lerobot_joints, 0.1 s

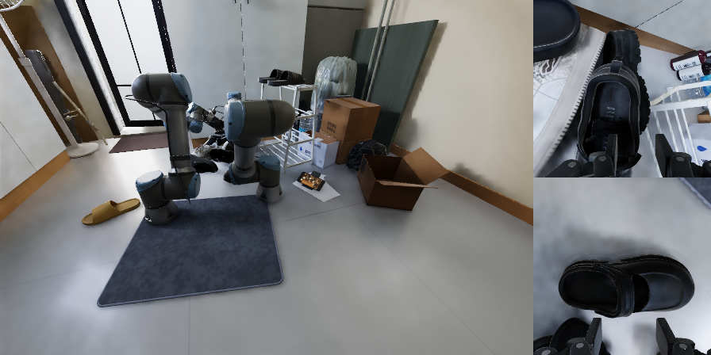R joints 86 -126 134 -99 -90 -216, 250 -164 196, -1 0 -100, -52 85 0, 52. L joints -101 -112 -107 -22 48 -20, 574 -158 201, 24 -74 -63, -15 -67 72, 38. Camera -847 3 700, 80 -25 -54, -30 -95 0
{"right_j1.pos": 85.7, "right_j2.pos": -126.2, "right_j3.pos": 134.2, "right_j4.pos": -99.5, "right_j5.pos": -89.8, "right_j6.pos": -216.1, "right_grip.pos": 59, "left_j1.pos": -101.4, "left_j2.pos": -111.8, "left_j3.pos": -106.7, "left_j4.pos": -22.4, "left_j5.pos": 48.0, "left_j6.pos": -20.2, "left_grip.pos": 44}

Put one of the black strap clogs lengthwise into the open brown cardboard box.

{"right_j1.pos": 85.7, "right_j2.pos": -125.5, "right_j3.pos": 135.3, "right_j4.pos": -101.2, "right_j5.pos": -89.8, "right_j6.pos": -216.1, "right_grip.pos": 59, "left_j1.pos": -101.4, "left_j2.pos": -111.8, "left_j3.pos": -106.7, "left_j4.pos": -22.4, "left_j5.pos": 48.0, "left_j6.pos": -20.2, "left_grip.pos": 43}
